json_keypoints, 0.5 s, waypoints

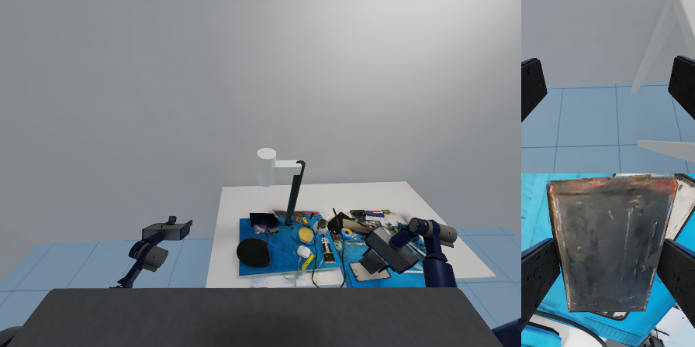R 392 -507 56, 0 -1 -100, -88 -47 0, 69. L 560 389 96, 72 1 -69, 0 -100 -2, 86. Base. Camera 114 -2 844, 73 0 -68, 0 -100 0
{"right": {"points": [392.0, -505.7, 175.6, 431.2, -485.8, 55.5, 353.0, -527.5, 55.7]}, "left": {"points": [473.1, 387.1, 179.0, 560.1, 335.8, 95.3, 559.8, 441.8, 97.0]}, "base": [0.0, 0.0, 0.000]}

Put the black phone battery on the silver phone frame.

{"right": {"points": [368.6, -470.5, 178.3, 404.4, -456.8, 58.2, 332.0, -484.5, 58.5]}, "left": {"points": [473.0, 387.3, 178.9, 560.1, 335.9, 95.3, 559.8, 441.9, 97.0]}}
